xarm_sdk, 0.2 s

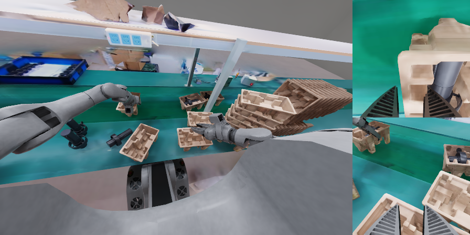R 211 -250 191, 68 29 -67, 39 -92 0, 39. L 578 127 84, 63 -11 -77, 18 98 0, 43. Base. Head -14 51. Camera -110 11 704, 61 -23 -76, -21 -97 12
right.set_servo_cartesian([210.9, -250.1, 191.2, 179.9, -47.7, 22.9])
right.set_gripper_position(278)
left.set_servo_cartesian([577.8, 127.4, 84.0, -179.8, 39.8, 170.0])
left.set_gripper_position(302)
base.move(0.0, 0.0, 0.0)
head.move(-14.2, 50.7)

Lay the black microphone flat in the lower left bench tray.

right.set_servo_cartesian([210.9, -250.2, 191.1, 179.9, -47.7, 22.9])
right.set_gripper_position(273)
left.set_servo_cartesian([579.1, 127.1, 84.6, -179.8, 40.1, 170.0])
left.set_gripper_position(312)
